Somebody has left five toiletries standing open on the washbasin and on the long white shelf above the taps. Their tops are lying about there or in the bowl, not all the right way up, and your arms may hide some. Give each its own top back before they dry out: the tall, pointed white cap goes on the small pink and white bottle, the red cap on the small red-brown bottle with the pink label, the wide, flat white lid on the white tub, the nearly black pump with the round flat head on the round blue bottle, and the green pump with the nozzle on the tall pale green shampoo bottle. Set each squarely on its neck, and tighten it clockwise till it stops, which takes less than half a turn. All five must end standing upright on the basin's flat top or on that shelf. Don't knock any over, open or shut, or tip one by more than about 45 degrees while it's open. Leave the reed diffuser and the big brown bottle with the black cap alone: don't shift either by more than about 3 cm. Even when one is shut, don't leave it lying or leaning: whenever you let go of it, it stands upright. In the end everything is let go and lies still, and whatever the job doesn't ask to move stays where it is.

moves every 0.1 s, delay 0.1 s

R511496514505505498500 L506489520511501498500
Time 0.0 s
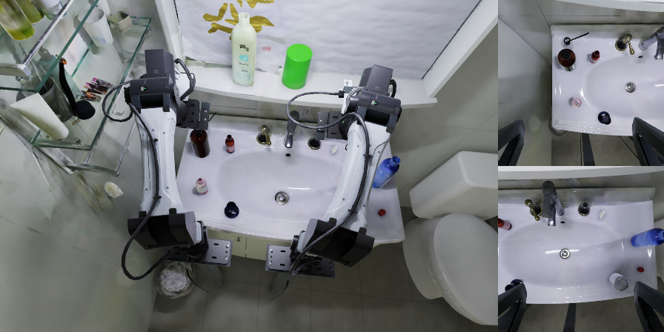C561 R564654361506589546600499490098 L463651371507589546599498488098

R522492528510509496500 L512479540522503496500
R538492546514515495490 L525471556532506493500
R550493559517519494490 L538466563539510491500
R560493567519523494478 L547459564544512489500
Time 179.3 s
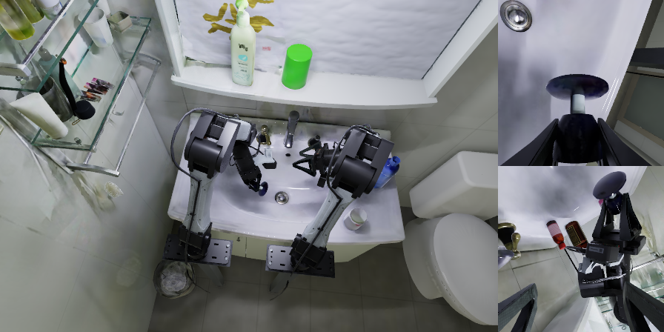C561 R546709373414546522457459419078 L514733358537582456522447418035

R499497497497502504500 L555452541531512429490
R498498497497501503500 L549450537532511430490
R498498498498501502500 L540456531530510438490
R499499498 L532462526527509445490
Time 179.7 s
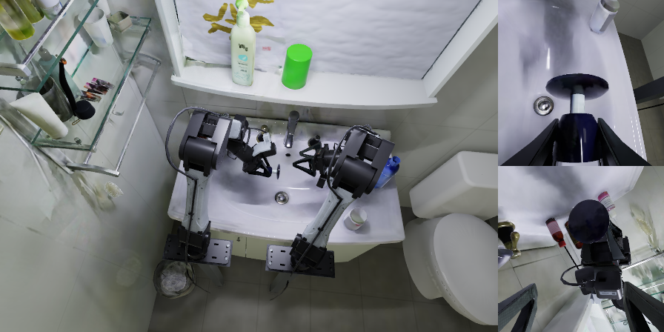C561 R546708373413544523457457421078 L526723369576557470487469406035

R499500498 L523472518521506459490
L517476513516504468490
L512479510512503477490
L509484507507502484490
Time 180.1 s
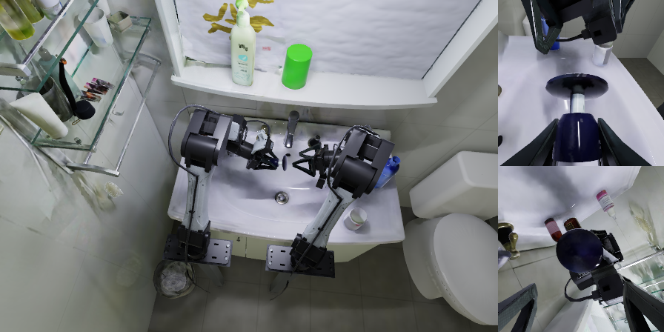C561 R545708373413544523457455422078 L531718374590535474475492403035

L506488505505502488490
L505488505504501490490
L505489505503501491490
L505489505502501491490
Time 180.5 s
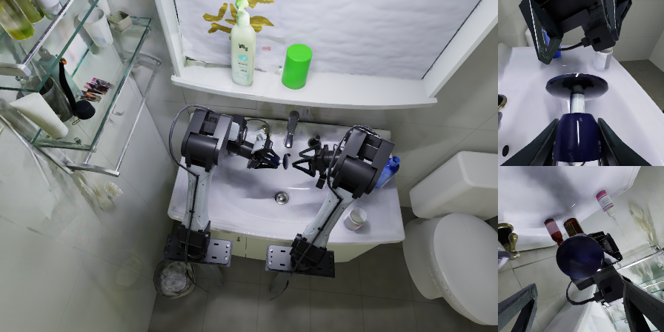C561 R545708372413544523457455422078 L532717374591532474474497404035

L504491504502501492490
L503493504502500494490
L502494503501500497490
L501497502
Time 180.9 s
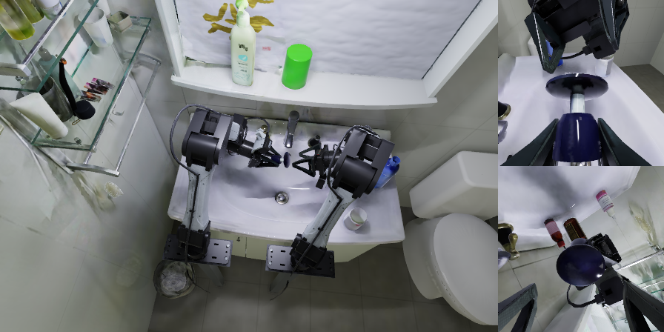C561 R545708372413544523457455422078 L532715375593526474473501404035

hold
hold
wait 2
R499502506501501499500
R497504511501502499500
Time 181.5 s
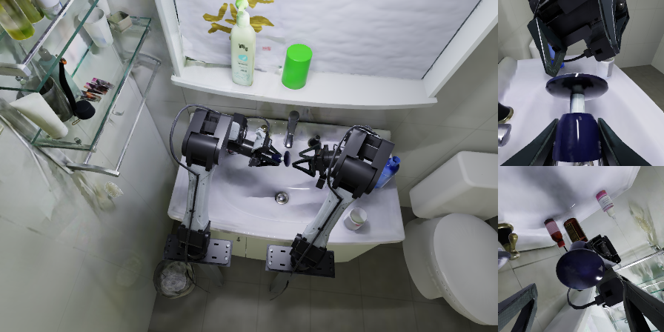C561 R545708372413544523457455422078 L533714375593525474473502404035

R489506513
R481507514503501499500
R475507512503499499500
R476504511504499499500
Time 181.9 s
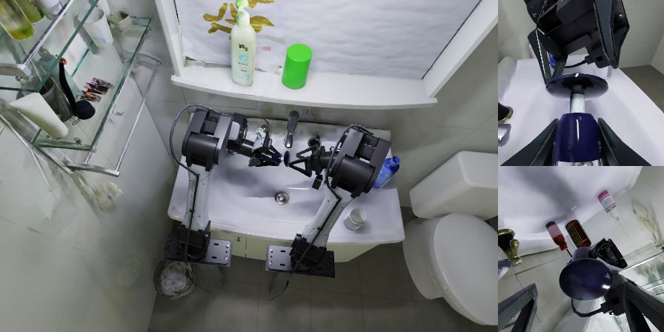C561 R542712373413544523456452424078 L533714375593525474473501404035

R483501511505499498500
R488499510505500499500
R493497509506500499500
R495496508506499499500
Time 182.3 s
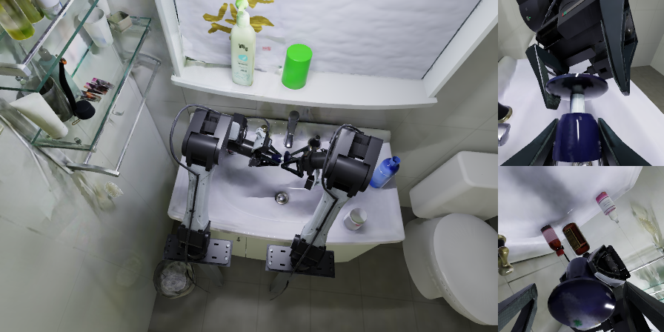C561 R536714374413544522456451424078 L533714375593525474473500404035

R496495507505499499500
R496494507505499499500
R497494506505499499500
R497494506505499499500
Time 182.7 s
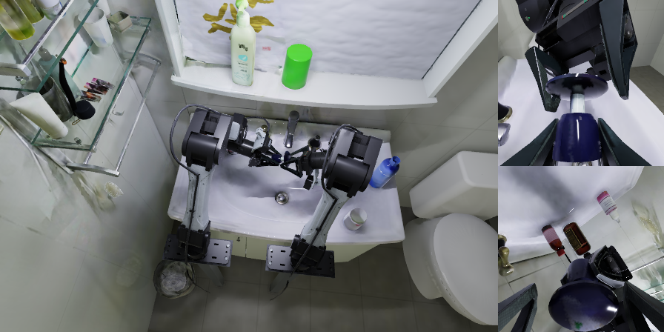C561 R536714374413544522456451425078 L533714375593525474473500404035

R497494505505499499500
R497494505505499499500
R498496503503499499500
R500499502
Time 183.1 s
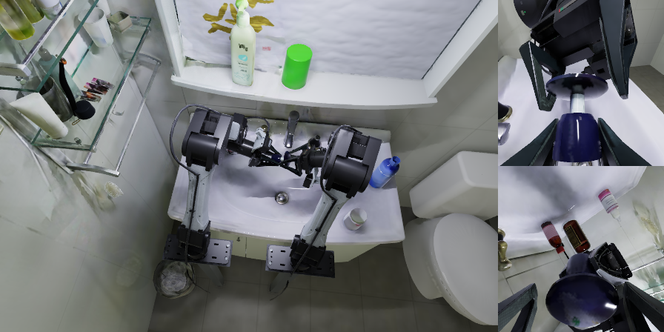C561 R536713375413544523456455422078 L533714375593526474473500404035

hold
hold
R501501501500500500460
R500501500500500500460
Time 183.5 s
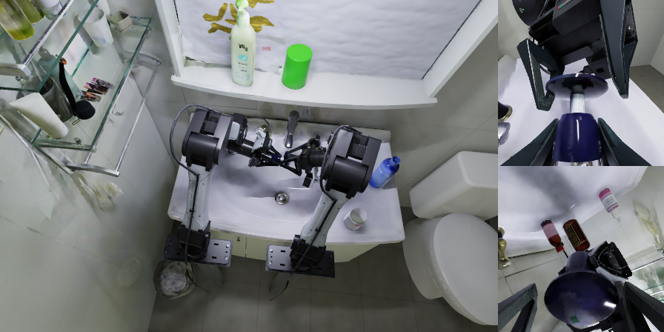C561 R535713376413544523456455422069 L533714375593526474473500404035

R500501500500500500460
R501501501500500500464
R501501501501500500464
R501501501501500500464
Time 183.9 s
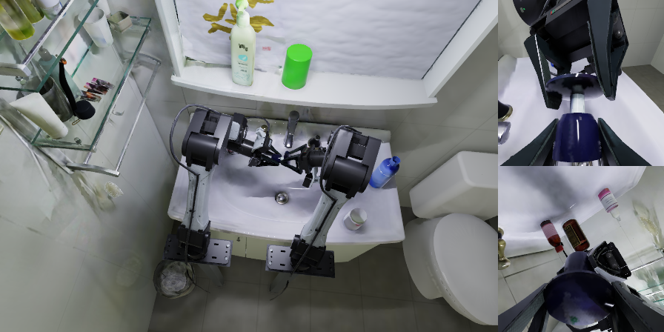C561 R535712375413544523457455422056 L533715375593526474473500404035

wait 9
L500499499500500499521
L500499499500500499521
R499500498500499500490 L500499499500500499519
R498500494497499501490
R502497489495498501490
